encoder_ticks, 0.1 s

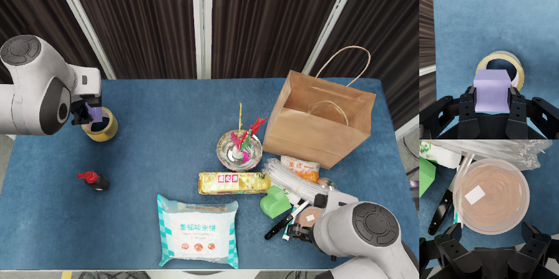R joints 43 -14 -64 -175 -48 164 -4, 273 -272 47, 0 1 -100, -24 -97 -1, 85. L joints 21 18 -13 -126 10 153 37, 591 340 118, 16 4 -99, -98 -14 -17, 40. Camera 199 -23 872, 38 3 -92, 4 -100 -1
2540,1890,1318,55,1504,3910,1997,85,2290,2255,1905,616,2166,3787,2474,40

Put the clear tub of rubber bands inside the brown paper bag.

2640,1929,1259,93,1596,3922,1936,85,2271,2280,1919,623,2215,3798,2422,30
